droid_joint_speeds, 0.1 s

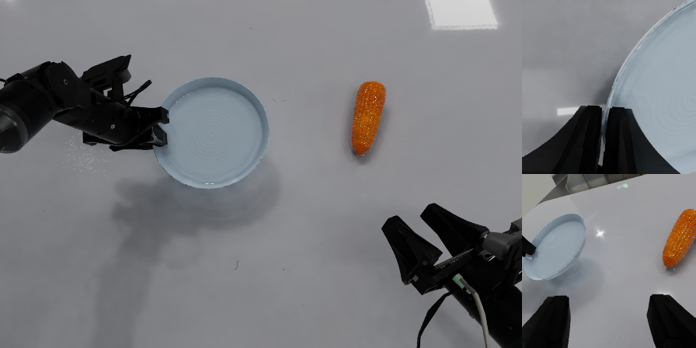R joints 20 63 -13 -11 -32 38, 267 -180 179, 85 49 -20, 37 -82 -43, 59. L joints -5 117 -89 -26 49 2, 454 187 85, 22 -39 -90, 1 -92 40, 3. Camera 82 19 694, 45 -1 -89, -2 -100 0

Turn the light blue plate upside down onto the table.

[0.06, 0.26, -0.09, -0.08, -0.17, 0.19, 0.25, -0.16, -0.19, 0.19, -0.20, -0.21, 0.69, 1.00]
